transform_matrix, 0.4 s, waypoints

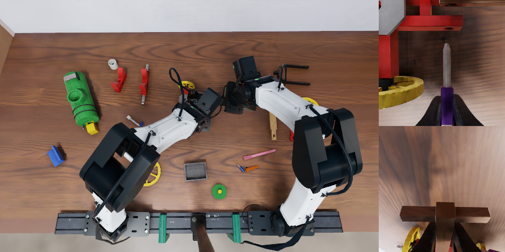R 411 -95 57, 26 33 -91, -96 13 -23, 11. L 348 8 40, 38 -4 -93, -13 -99 -2, 9. Camera 56 27 794, 34 0 -94, 0 -100 0
right matrix: -0.041 -0.964 0.264 0.411 -0.934 0.131 0.332 -0.095 -0.354 -0.233 -0.906 0.057; gripper: 0.011
left matrix: 0.916 -0.133 0.377 0.348 -0.130 -0.991 -0.035 0.008 0.379 -0.017 -0.925 0.040; gripper: 0.009

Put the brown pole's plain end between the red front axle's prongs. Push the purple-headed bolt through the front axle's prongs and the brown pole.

right matrix: -0.044 -0.965 0.258 0.410 -0.935 0.130 0.330 -0.095 -0.352 -0.226 -0.908 0.054; gripper: 0.000
left matrix: 0.913 -0.132 0.386 0.349 -0.130 -0.991 -0.033 0.008 0.386 -0.020 -0.922 0.044; gripper: 0.000
